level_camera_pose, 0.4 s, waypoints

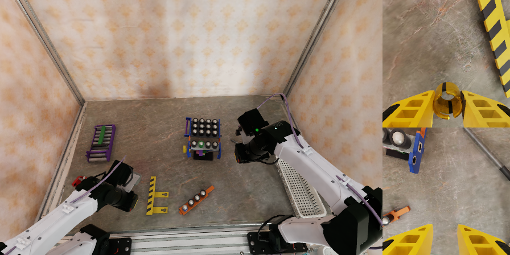R 208 652 386, -5 95 30, 98 -1 19, 24. L -225 776 267, 8 97 24, 93 1 -36, 27. Camera 833, 1 78 62, 100 -2 0
R552663347495595530598499519024 L444694317508597524593501464027

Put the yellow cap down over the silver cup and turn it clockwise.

R552663346495595530598499519024 L444692317508597523593501464000
